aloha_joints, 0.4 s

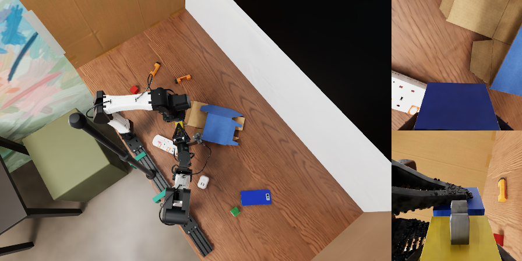R joints 49 84 21 64 -14 75, 230 71 210, 47 88 0, 24 -13 -96, 36. L joints -29 80 78 -73 -1 -89, 253 113 216, 23 -10 -97, 84 -48 25, 36. Camera 56 -272 1349, 19 24 -95, 81 -59 1
[-0.512, 1.404, 1.368, -1.267, -0.018, -1.559, 0.38, 0.850, 1.468, 0.358, 1.124, -0.237, 1.307, 0.38]

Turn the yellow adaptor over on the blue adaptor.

[-0.499, 1.409, 1.374, -1.271, -0.037, -1.558, 0.00, 0.845, 1.458, 0.346, 1.118, -0.238, 1.308, 0.00]
